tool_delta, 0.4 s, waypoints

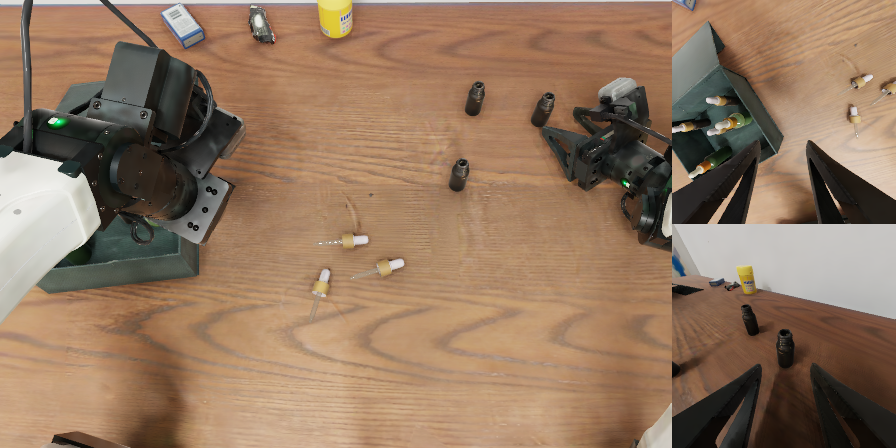R 282 672 473, -51 29 81, 85 1 53, 52. L -180 559 304, 4 93 36, 88 13 -45, 48. Camera 711, -5 90 44, 100 5 0

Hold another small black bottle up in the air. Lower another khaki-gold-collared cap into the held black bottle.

R500500500501500501501 L537592532487472570501
